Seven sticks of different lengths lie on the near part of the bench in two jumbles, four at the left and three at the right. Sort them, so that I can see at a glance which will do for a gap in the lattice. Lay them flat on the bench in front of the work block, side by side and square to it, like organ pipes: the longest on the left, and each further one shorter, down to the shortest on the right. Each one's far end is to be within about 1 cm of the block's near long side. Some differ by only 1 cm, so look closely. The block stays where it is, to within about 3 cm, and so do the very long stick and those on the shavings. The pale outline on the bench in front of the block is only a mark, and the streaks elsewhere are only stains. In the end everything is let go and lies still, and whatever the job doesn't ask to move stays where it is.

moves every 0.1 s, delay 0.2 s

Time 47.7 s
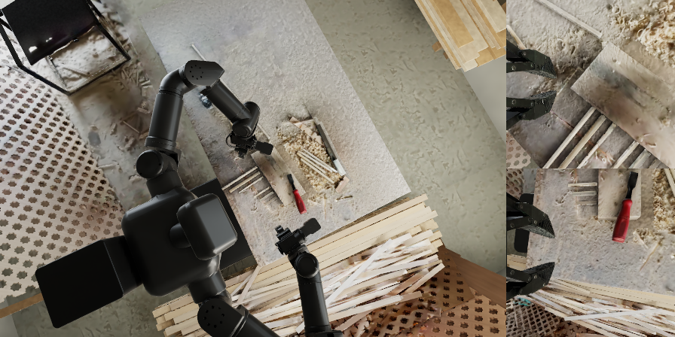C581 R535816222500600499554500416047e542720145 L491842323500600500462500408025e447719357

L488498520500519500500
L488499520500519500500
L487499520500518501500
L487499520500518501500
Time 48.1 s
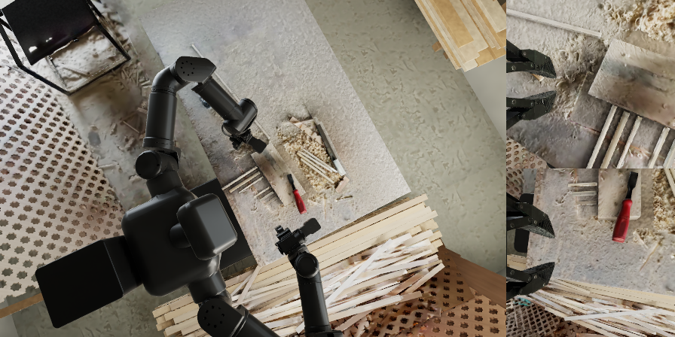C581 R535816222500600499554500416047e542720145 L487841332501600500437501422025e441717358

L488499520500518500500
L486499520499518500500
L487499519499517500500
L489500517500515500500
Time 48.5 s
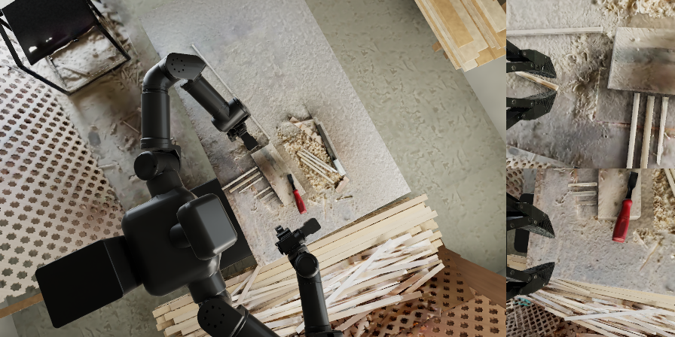C581 R535816222500600499554500416047e542720145 L483841341500600500418500443025e433714359

L492500513500511500500
L493501511500508500500e486501500
L495501510500506500500e488502500
L496502507500505500500
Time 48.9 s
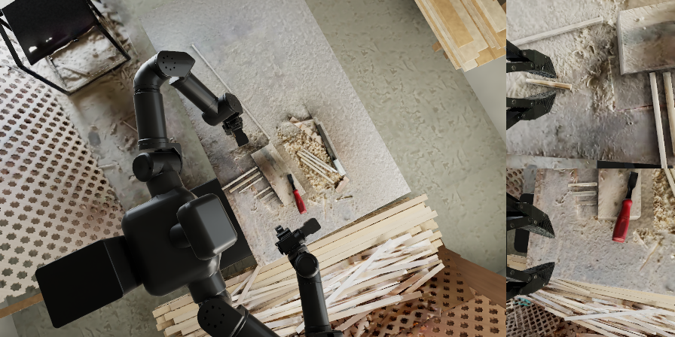C581 R535816222500600499554500416047e542720145 L479841347500600500409500459025e426712359

L498502507500504500500
L497502506500503500500
L497501506500503500500
L497501504500503500500
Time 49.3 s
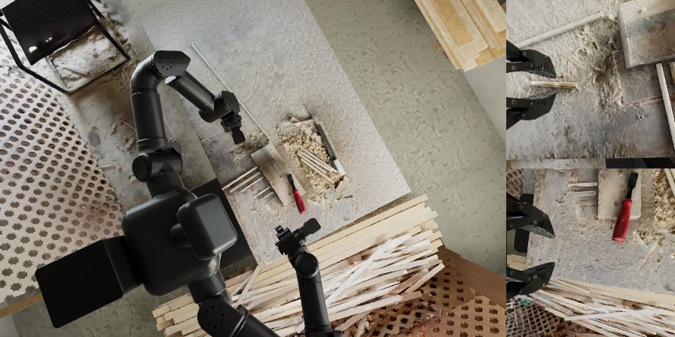C581 R535816222500600499554500416047e542720145 L478842349500600500406500465025e424712359

L498501505500503500500
L498501504500503500500
L499500503
hold
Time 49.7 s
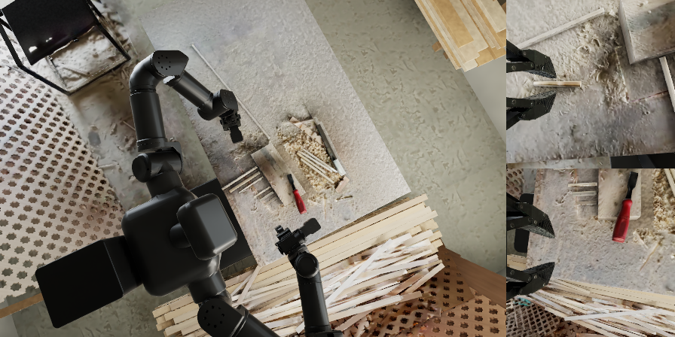C581 R535816222500600499554500416047e542720145 L477843351500600500405500470025e423712359

hold
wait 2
L501507500499498500500
L501514500500496500500
L499516500
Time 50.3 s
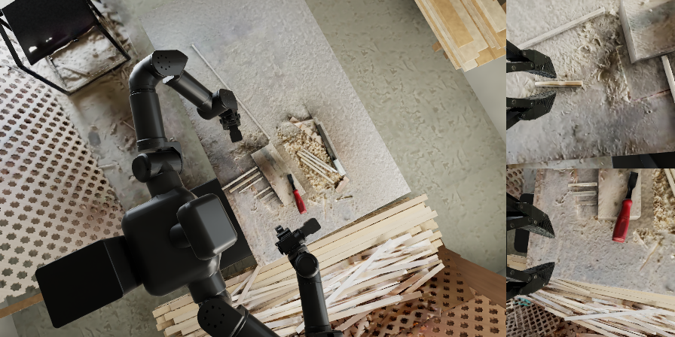C581 R535816222500600499554500416047e542720145 L477843351500600500405500469025e423712359

L498514499
L499510499
L500507499
L500504499499500500475
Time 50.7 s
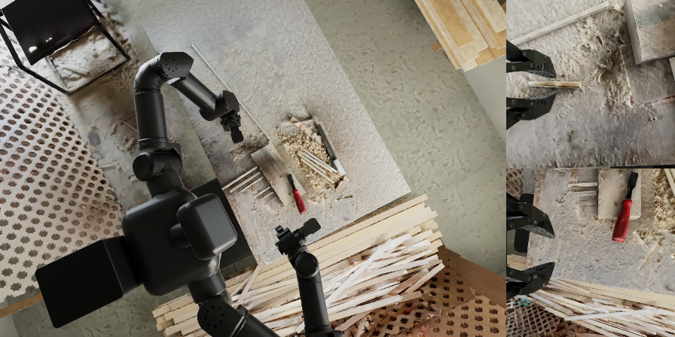C581 R535816222500600499554500416047e542720145 L477849351500600500406500467025e427714359

L500501500499500500475
L500500501500500500483
L500500500500500500490
L500500500500500500490
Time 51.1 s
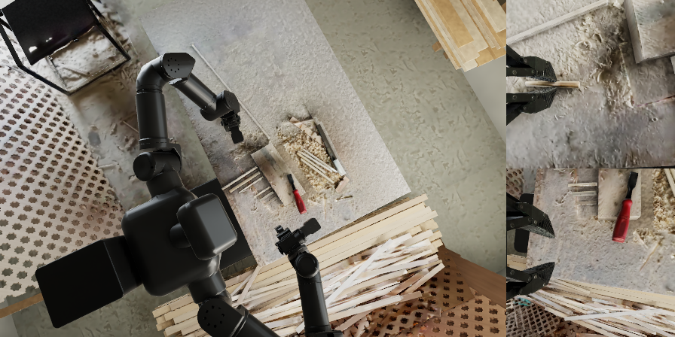C581 R535816222500600499554500416047e542720145 L477849351500600499406500467011e427714359

L500500500500500500490
L500496500
L500492500
L501486500
L501481500
L502479500
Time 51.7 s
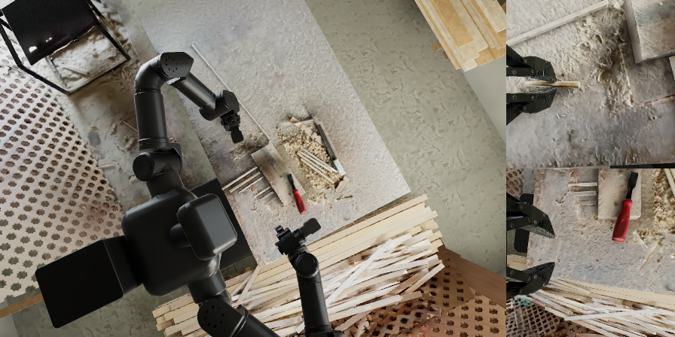C581 R535816222500600499554500416047e542720145 L477847351499600499406499467011e425714359

L503479500
L503487500
L503495500
hold
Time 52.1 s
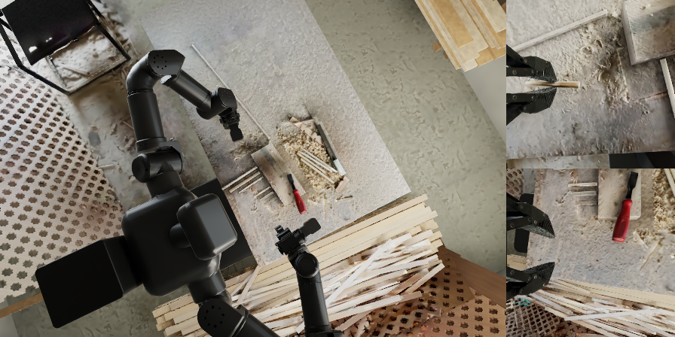C581 R535816222500600499554500416047e542720145 L477840351500600499406500467011e420712359

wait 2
L504500488500492500490
L508500477500485500490
L511500469500484500490
L511500470500484500490
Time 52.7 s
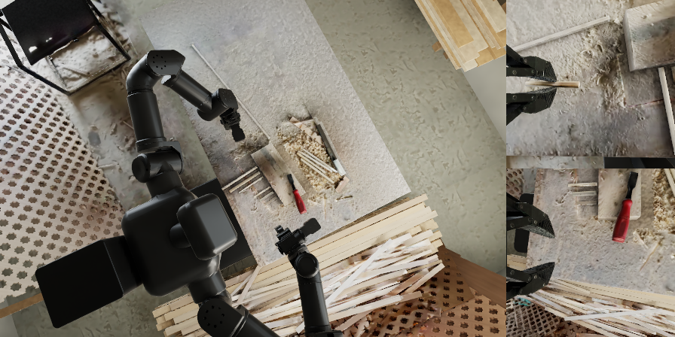C581 R535816222500600499554500416047e542720145 L479839348500600500410500456011e423713359

L511500469500485500490
L511501470500484500490
L512501470499484500490
L512501472499484500490
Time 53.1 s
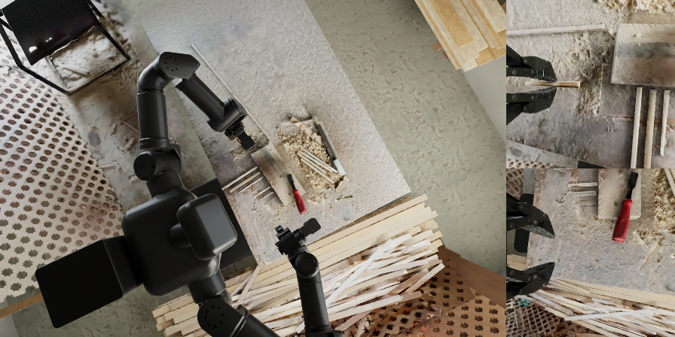C581 R535816222500600499554500416047e542720145 L482839336500600500425500434011e433716359

L513500473500484500490
L513500474500483500490
L514501474500483500490
L514501474500483500490
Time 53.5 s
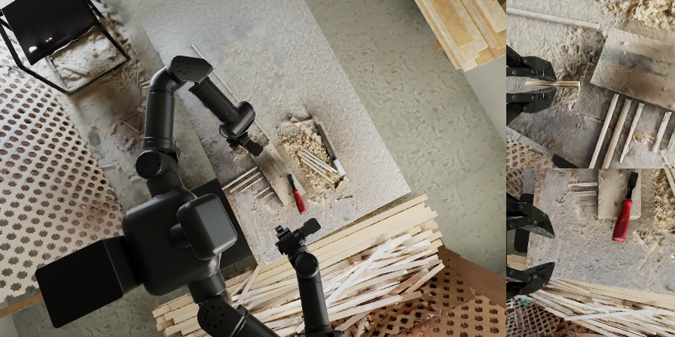C581 R535816222500600499554500416047e542720145 L486839324500600500443500418011e442720358

L513501474500483500490
L513501474500483499490
L512501474500483500490
L511501473500483500490
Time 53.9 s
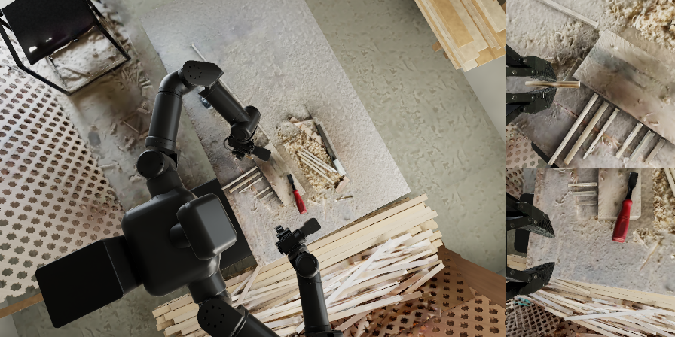C581 R535816222500600499554500416047e542720145 L491839314500600500466500406011e449723356

L512501474500483500490
L511501473499483500490
L512501473500483500490
L511501472500483500490
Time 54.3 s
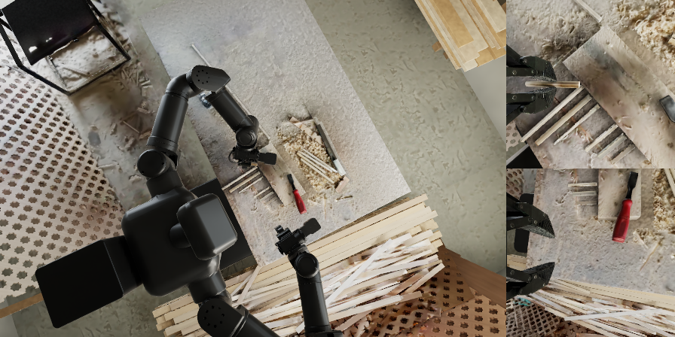C581 R535816222500600499554500416047e542720145 L496839303500600500492500400011e454726354

L510501470499484500490e509517493
L509501471499483500490e508518493
L509503469499483500490
L509503470499483500490
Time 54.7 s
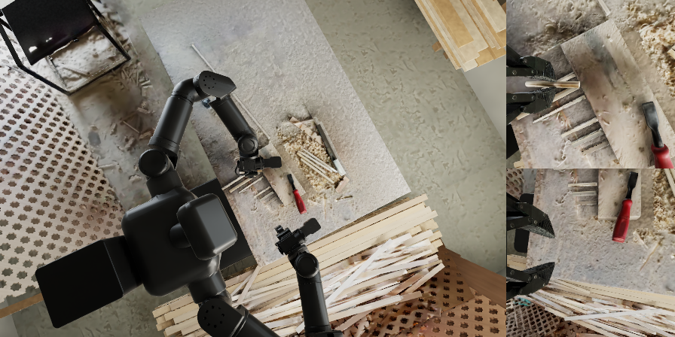C581 R535816222500600499554500416047e542720145 L501839293500600501518501402011e459732351

L509504470499483501490
L509506472499484501490
L505504481499491500490
L503507487500492500490
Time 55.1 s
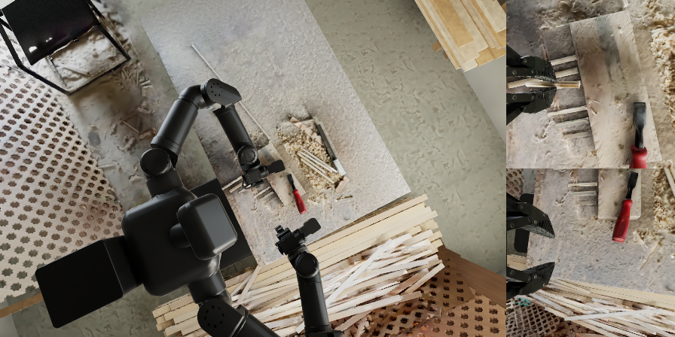C581 R535816222500600499554500416047e542720145 L505841282500600500541500409011e463738348

L505510489500490500490
L504511488499491500490
L503508492500493501490
L502507496500497501490
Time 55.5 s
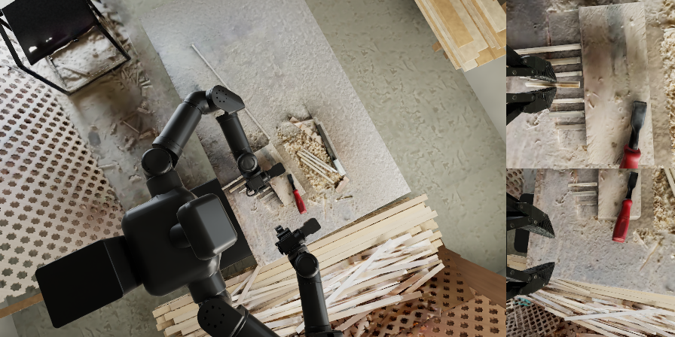C581 R535816222500600499554500416047e542720145 L507844278500600500552500415011e465743345

L502507498
L502507500
L501506500
L500505500
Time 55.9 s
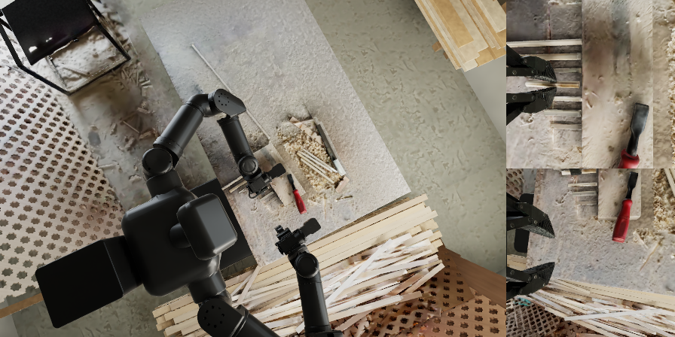C581 R535816222500600499554500416047e542720145 L507847277500600500555500416011e466745343

L500506500
L500506499
L500504500
hold
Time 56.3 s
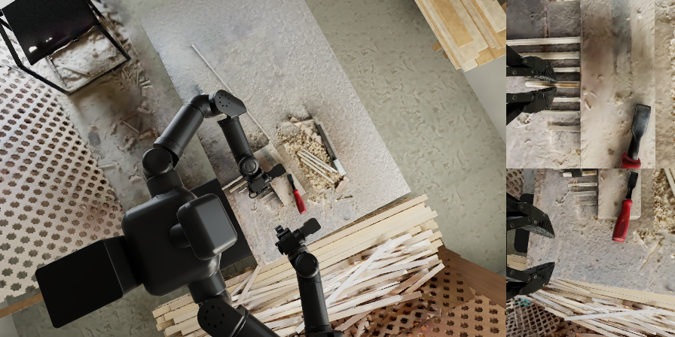C581 R535816222500600499554500416047e542720145 L508849277500600500555500416011e466745343

hold
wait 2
L500500499500500500514
L500500499500500500508
L500500500500500500506
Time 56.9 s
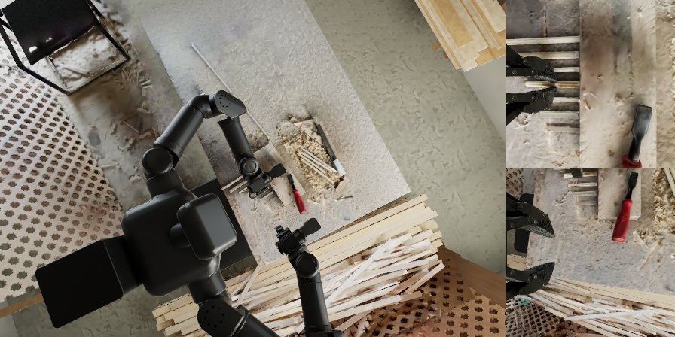C581 R535816222500600499554500416047e542720145 L508849277500600500554500416012e466746343

hold
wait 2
L500488500
L499476500
L493464501500500499540
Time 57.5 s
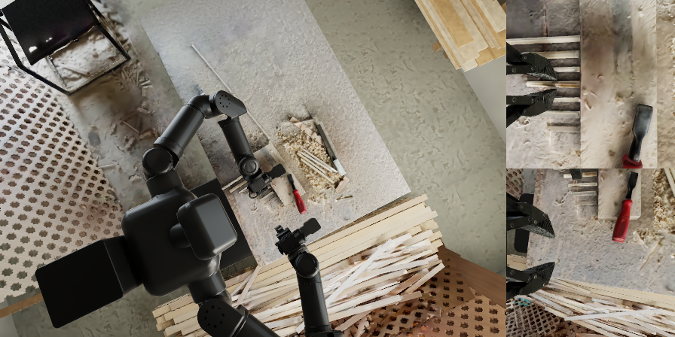C581 R535816222500600499554500416047e542720145 L507848277499600500554501416018e466745343

L484459503500500499540
L478457502499500499540
L477458502499500499540
L476458502499500500539e486472514
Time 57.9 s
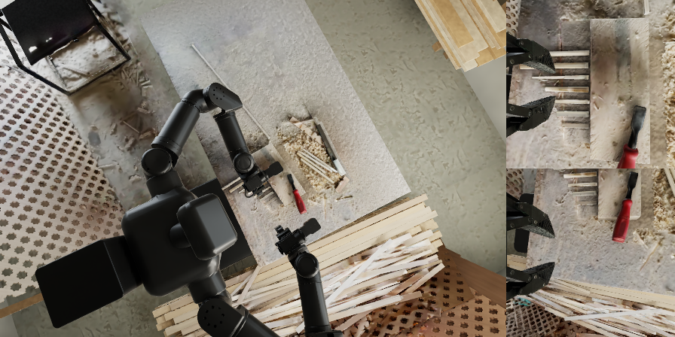C581 R535816222500600499554500416047e542720145 L501833278499600501555501416055e461739348

L476458503500500500528e487469513
L488474504501500499515
L496491501500500499506
hold
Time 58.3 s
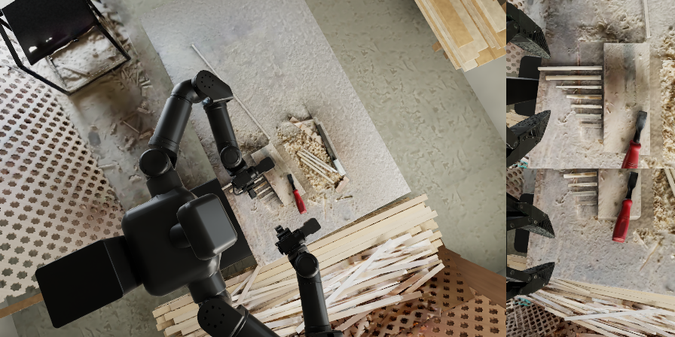C581 R535816222500600499554500416047e542720145 L493819279500600500555500416094e456731353

hold
hold
hold
hold
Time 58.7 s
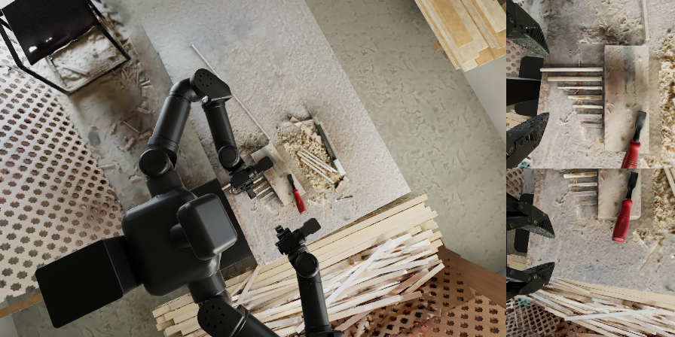C581 R535816222500600499554500416047e542720145 L492819279500600500555500416095e455730353

hold
hold
hold
hold
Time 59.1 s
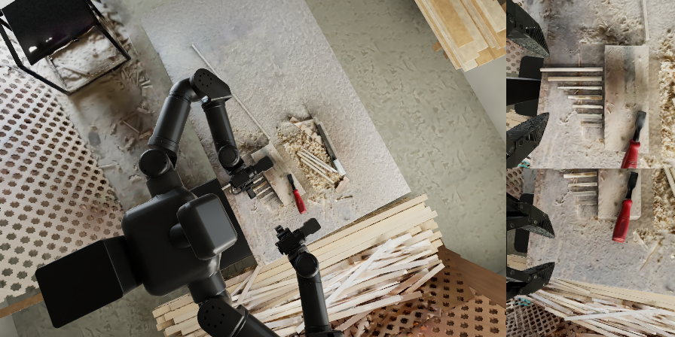C581 R535816222500600499554500416047e542720145 L492819279500600500555500416095e455730353

hold
hold
hold
hold
